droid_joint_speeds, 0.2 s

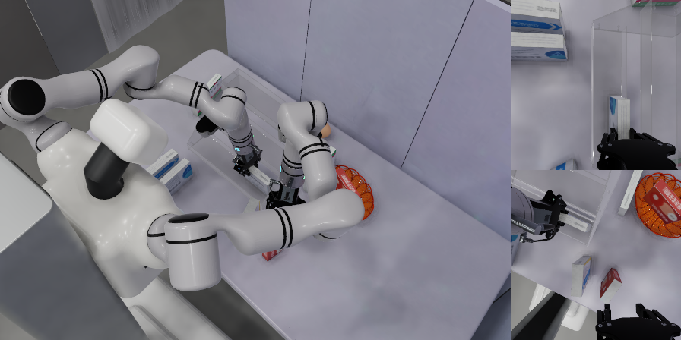R joints 58 82 -117 -85 -99 -107 209, 280 -202 191, -19 -3 -98, 40 -91 -5, 47. L joints -82 -113 138 48 116 72 28, 383 -7 78, 16 -2 -99, 99 -4 16, 25. Camera -189 -528 1315, 40 35 -85, 65 -76 -1

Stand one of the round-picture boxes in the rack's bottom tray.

[0.00, 0.00, 0.00, 0.00, 0.00, 0.00, 0.00, 0.25, -0.04, 0.09, -0.05, 0.14, -0.03, 0.12, -0.05, 0.63]
